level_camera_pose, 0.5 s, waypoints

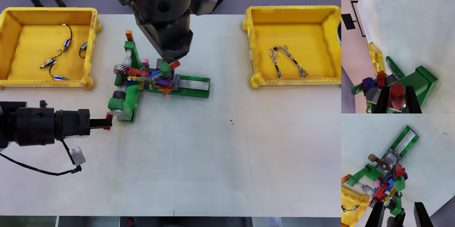R -13 340 244, 1 100 0, 56 0 -83, 40. L -174 502 123, 86 48 16, -49 87 7, 18. Camera 602, 0 96 29, 100 0 0
R497585311501600500556500417040 L457626281586548516451587507018

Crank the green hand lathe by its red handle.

R497585311501600500556500417041 L463628280586548516451587506000
